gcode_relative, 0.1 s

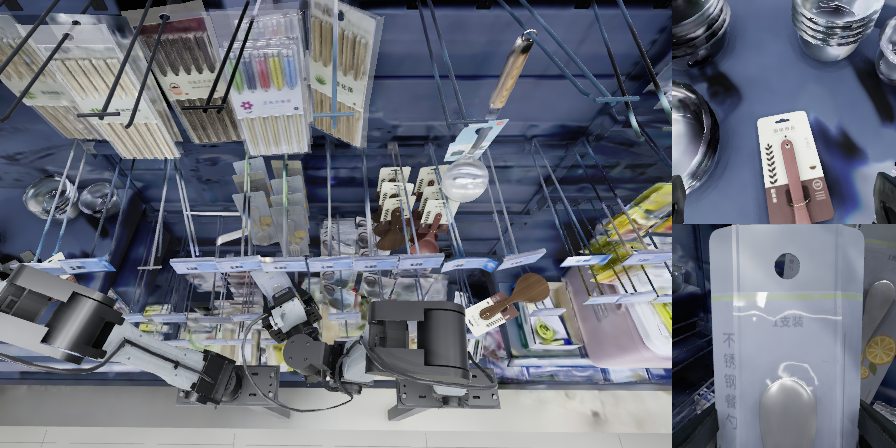R 171 121 938, 87 48 -12, 49 -86 12, 62. L 215 704 944, 64 44 -62, 54 -84 -4, 93. Camera -102 -6 1707, 49 1 -87, 1 -100 -1

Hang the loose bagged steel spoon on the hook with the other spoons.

T1 G91 G1 X1.6 Y0.8 Z0.7 A0.4 B-0.4 C-1.5 S57.4
T2 G91 G1 X-3.3 Y-5.3 Z-13.4 A-0.8 B-0.1 C1.0 S93.7
